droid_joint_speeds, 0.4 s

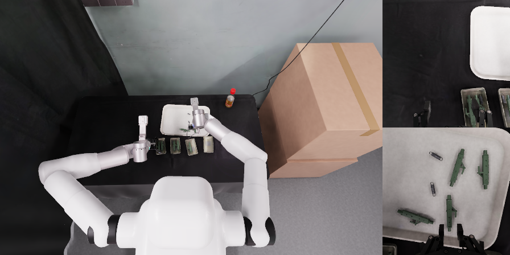R joints 70 14 -85 -57 127 45 -56, 556 -59 45, 27 3 -96, 14 -99 0, 21. L joints -86 52 115 -114 -122 1 59, 461 206 93, 58 5 -81, 8 -100 0, 69. Camera -4 -22 1184, 45 -1 -90, 1 -100 1

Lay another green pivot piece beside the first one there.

[-0.02, -0.02, 0.00, 0.03, -0.04, 0.00, 0.03, 0.69, 0.00, 0.00, 0.00, 0.00, 0.00, 0.00, 0.00, 0.00]
